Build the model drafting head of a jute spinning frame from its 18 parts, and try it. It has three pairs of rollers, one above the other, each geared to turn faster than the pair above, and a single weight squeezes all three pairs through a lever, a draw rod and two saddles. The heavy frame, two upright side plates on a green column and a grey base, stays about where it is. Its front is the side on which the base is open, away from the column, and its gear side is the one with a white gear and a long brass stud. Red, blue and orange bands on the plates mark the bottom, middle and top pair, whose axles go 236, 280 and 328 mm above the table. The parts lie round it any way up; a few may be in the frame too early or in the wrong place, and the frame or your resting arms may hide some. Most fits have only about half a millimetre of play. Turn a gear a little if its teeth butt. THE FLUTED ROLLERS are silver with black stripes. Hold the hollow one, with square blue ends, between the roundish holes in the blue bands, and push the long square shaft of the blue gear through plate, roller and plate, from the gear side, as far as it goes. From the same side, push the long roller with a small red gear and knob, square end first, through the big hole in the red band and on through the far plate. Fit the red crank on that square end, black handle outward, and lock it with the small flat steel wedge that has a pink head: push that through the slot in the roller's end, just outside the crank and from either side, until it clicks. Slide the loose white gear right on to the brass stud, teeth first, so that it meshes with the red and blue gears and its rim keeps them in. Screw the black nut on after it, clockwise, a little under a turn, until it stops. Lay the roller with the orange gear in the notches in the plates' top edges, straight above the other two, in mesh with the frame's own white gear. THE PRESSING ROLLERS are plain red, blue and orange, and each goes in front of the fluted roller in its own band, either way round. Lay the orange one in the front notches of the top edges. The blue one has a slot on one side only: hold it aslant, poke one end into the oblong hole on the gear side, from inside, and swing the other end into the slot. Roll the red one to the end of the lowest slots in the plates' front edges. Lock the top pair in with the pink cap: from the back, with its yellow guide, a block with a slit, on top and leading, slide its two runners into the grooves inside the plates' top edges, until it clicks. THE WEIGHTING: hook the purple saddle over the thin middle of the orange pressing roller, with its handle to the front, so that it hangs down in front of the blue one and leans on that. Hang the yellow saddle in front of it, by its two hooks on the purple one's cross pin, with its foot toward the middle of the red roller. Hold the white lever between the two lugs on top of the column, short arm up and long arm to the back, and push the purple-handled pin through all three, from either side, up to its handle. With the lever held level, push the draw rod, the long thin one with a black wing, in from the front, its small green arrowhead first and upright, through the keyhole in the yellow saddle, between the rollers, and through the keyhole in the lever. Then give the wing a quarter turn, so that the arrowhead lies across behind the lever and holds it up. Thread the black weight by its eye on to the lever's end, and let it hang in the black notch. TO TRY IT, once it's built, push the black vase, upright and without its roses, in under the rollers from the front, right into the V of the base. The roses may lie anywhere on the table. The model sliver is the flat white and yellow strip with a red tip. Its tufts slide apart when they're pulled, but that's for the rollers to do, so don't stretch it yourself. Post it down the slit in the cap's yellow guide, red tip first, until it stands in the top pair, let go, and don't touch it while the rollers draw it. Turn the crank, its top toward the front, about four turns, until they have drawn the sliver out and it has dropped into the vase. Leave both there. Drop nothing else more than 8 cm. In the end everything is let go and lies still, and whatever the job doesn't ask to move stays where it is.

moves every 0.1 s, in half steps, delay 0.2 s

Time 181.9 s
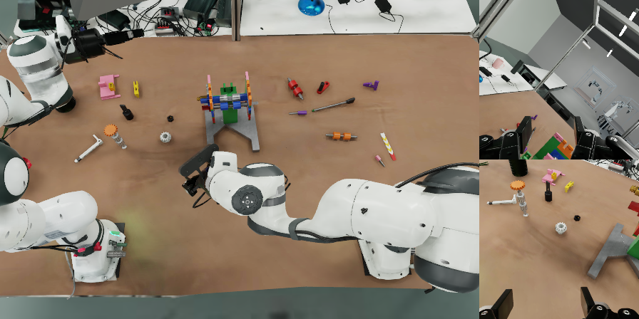C567 R462732340456574550573498568079e590639273 L429670426596499527520434428048e372626296

R425510547505496509500
R419514552502496509500
R425500541502496509500
R422502544503496510500
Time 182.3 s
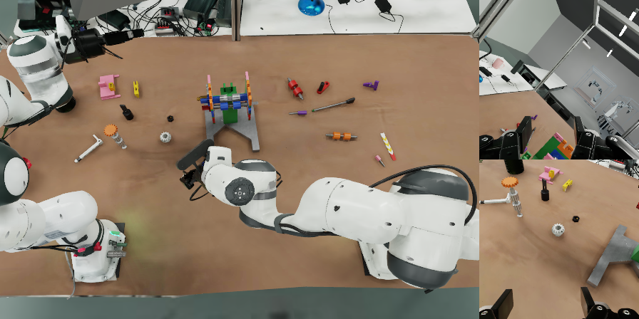C567 R459740348456574551574497568079e581644275 L429670426596499527520434428048e372626296

R419504547503496510500
R414510550503496510500
R420498538503494510500
R416500543502494512500
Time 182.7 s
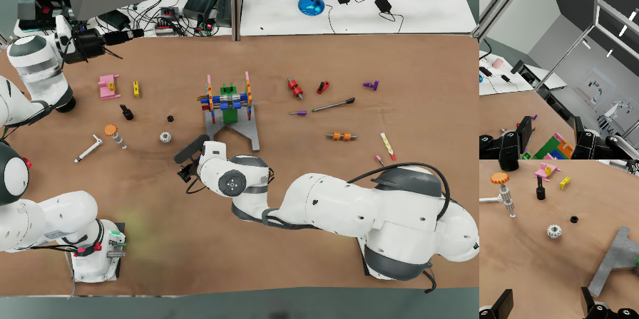C567 R455748356457574552574496567079e574650279 L429670426596499527520434428048e372626296

R413502546502494512500
R410506551502494512500
R417492541502494512500
R414494543503494513500
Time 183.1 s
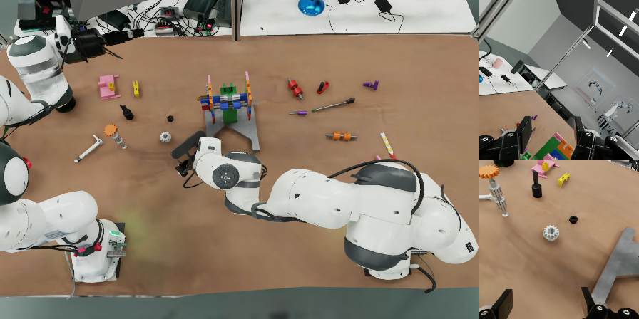C567 R451756364458575552574495567079e567656284 L429670426596499527520434428048e372626296

R411496546502494514500
R406502552502494514500
R412490542502494514500
R411492546503494513500
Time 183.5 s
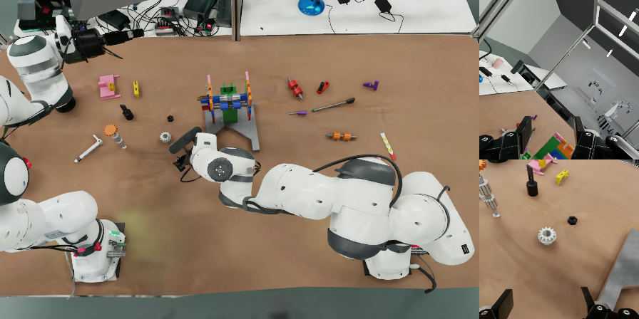C567 R447764372458575552574495567079e561664290 L429670426596499527520434428048e372626296

R406492547503494513500
R405494548502494514500
R411482537502494514500
R414480535503494513500
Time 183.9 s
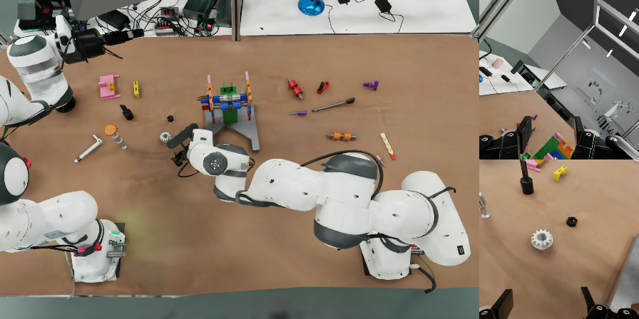C567 R443772380458574552574495567079e557672296 L429670426596499527520434428048e372626296

R416472531503494513500
R417468525502494512500
R421464521500494513500
R428456516500496513500
